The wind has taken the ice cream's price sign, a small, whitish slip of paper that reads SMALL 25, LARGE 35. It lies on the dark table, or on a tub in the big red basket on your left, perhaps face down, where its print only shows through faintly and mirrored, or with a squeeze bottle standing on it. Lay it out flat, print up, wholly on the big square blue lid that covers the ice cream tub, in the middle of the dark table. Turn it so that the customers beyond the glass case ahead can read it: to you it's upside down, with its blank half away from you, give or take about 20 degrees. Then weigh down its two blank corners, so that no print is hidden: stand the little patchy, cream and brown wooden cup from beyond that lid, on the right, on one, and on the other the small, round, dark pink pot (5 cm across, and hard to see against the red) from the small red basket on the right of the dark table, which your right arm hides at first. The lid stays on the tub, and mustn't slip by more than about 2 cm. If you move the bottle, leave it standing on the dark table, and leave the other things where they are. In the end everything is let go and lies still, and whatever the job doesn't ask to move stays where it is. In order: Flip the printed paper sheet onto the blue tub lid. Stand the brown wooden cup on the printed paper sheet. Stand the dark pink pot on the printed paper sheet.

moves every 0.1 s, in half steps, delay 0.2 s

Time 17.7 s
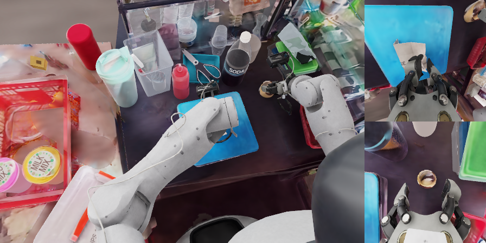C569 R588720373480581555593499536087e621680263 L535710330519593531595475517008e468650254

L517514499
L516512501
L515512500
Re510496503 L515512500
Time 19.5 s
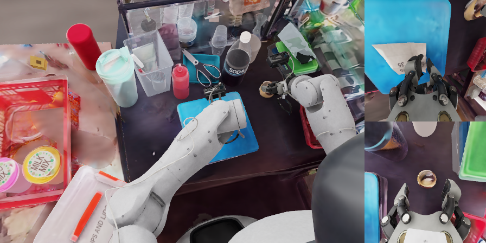C569 R588720373480581555593499536087e622679263 L541715331519593530595475517008e475655253

R500552508 L500500500500500500514
R495550509
R493542508 L500498500
R494534507 L500496500
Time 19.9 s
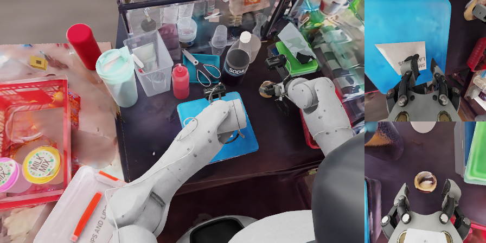C569 R588728375480581556594499535087e621679264 L541715331519593530595475517026e475656253

R495518503498500501460 L497466497506506502500e492504493
R498506499498500499460 L495438494512510503500e479498494
R496500499500500500472 L484430491515512505500
R499502498500500500480 L467434486517514507500
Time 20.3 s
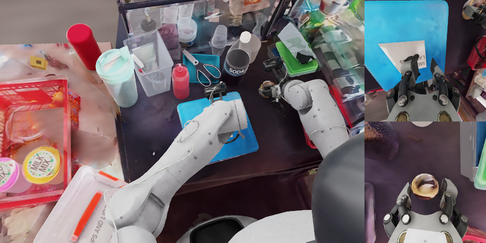C569 R588733376480581555594499535070e620679266 L541711330519593532596475514026e474655252

R498502499500498500480 L462440487517514507500
R498500499500498500480 L451460483515512505508
L437478479515512505508e441508453
L428488477513512506505e442512443
